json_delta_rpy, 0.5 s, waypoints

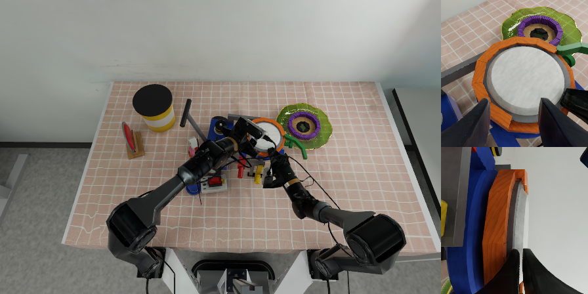R 352 -129 171, 93 35 -10, 10 3 99, 3. L 372 -45 241, 59 -52 -62, -67 -74 -1, 40. Camera -42 36 947, 47 2 -88, 1 -100 -2

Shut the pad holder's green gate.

{"right": {"position": {"x": -56.3, "y": -18.5, "z": 12.3}, "rotation": {"roll": 1.1, "pitch": -0.1, "yaw": -0.9}}, "left": {"position": {"x": -0.1, "y": 0.0, "z": 0.1}, "rotation": {"roll": -0.1, "pitch": 0.0, "yaw": 0.0}, "grip": 0.40}}
